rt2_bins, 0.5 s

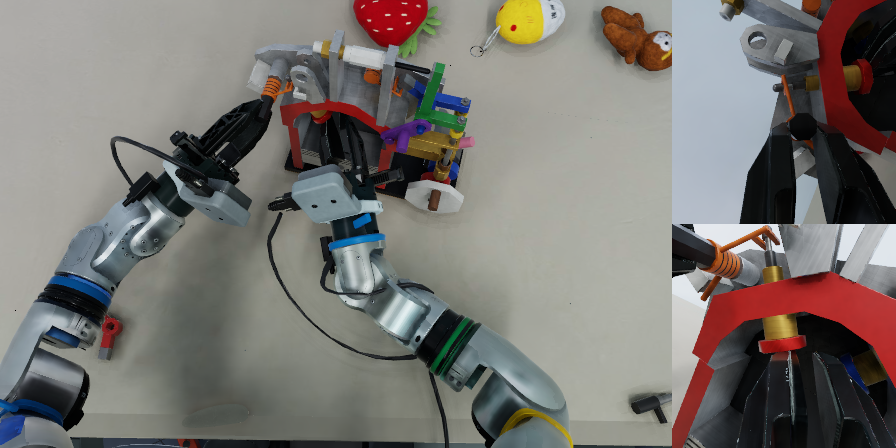R 403 -42 136, 96 17 23, 5 -89 45, 12. L 396 38 162, 63 -72 29, -12 -46 -88, 12. Camera 80 -42 663, 36 0 -93, 0 -100 0

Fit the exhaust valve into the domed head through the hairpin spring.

0 128 128 128 128 128 128 218 128 126 129 128 127 126 255
